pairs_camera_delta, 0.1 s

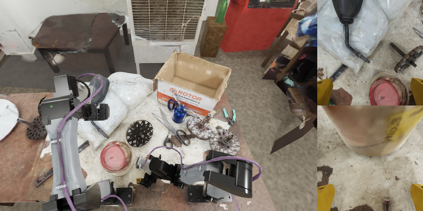R -81 321 825, -74 16 65, 31 -78 54, 87. L -268 27 672, -1 8 100, 100 -1 1, 93. Camera 899, 1 -56 -83

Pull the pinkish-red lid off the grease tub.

R: position x=-19 y=-21 z=-20 rotation rx=+3.6 ry=-7.2 rz=+5.6 grip=+6 | L: position x=+0 y=+0 z=+0
